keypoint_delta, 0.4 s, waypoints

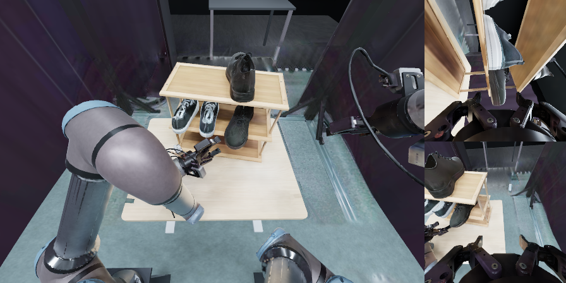R 365 341 293, -3 88 47, 100 2 1, 87. L 34 531 391, 85 -10 52, -4 -99 -12, 87. Camera 746, 1 79 61, 100 -1 0

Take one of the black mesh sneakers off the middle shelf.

R499500500496500501505500501 L575490542501496498501504499
